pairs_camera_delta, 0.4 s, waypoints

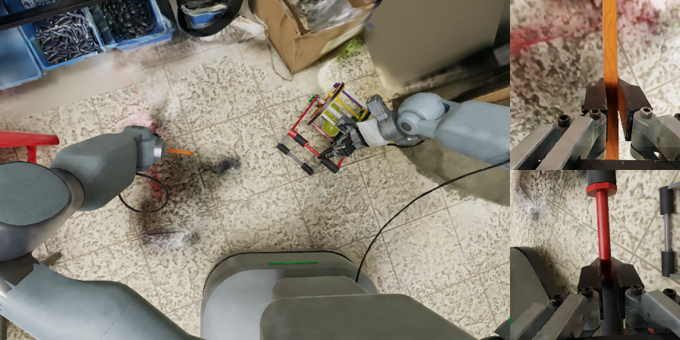R 205 -43 879, -63 31 71, 46 -59 66, 10. L -320 -69 928, -18 -7 98, 12 -99 -5, 10. Camera 1105, 9 -5 -100

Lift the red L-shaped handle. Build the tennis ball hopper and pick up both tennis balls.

R: rotation rx=+0.0 ry=+0.0 rz=+0.0 grip=-10 | L: position x=+140 y=+10 z=-14 rotation rx=+5.9 ry=+23.0 rz=-8.2 grip=-10
